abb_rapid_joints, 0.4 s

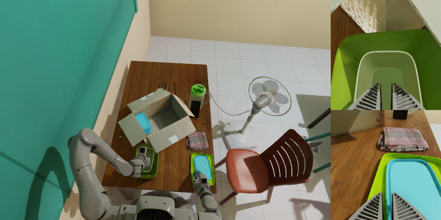R joints -103 -8 7 -141 5 -36 9, 366 -233 28, 77 13 -62, 16 -99 0, 15. L joints -58 32 156 -139 -131 -35 52, 438 127 63, 51 -4 -86, -8 -100 0, 17. Camera -80 -32 1420, 57 3 -82, 7 -100 1
T_ROB_R: MoveAbsJ [-103.0,-8.3,6.8,-141.0,5.0,-36.2,8.6], vmax, fine, tool0;
T_ROB_R: g_MoveTo 15.0;
T_ROB_L: MoveAbsJ [-58.2,32.0,156.5,-138.6,-130.9,-35.1,52.1], vmax, fine, tool0;
T_ROB_L: g_MoveTo 17.3;

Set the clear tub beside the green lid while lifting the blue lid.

T_ROB_R: MoveAbsJ [-102.3,-8.4,6.4,-139.0,4.8,-34.7,8.6], vmax, fine, tool0;
T_ROB_R: g_MoveTo 14.8;
T_ROB_L: MoveAbsJ [-54.7,28.5,157.1,-134.6,-131.7,-37.4,49.6], vmax, fine, tool0;
T_ROB_L: g_MoveTo 22.6;
